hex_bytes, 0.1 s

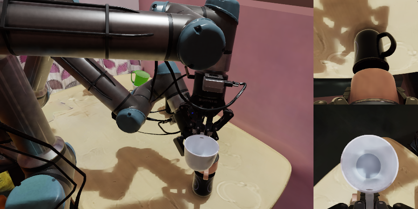R 110 388 479, -10 96 -25, -98 -5 19, 12. L 148 523 542, 39 71 -59, 85 -4 53, 68. Camera 655, 0 52 86, 100 0 0

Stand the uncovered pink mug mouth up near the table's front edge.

800800800800800800FFF800800800800800800AF8
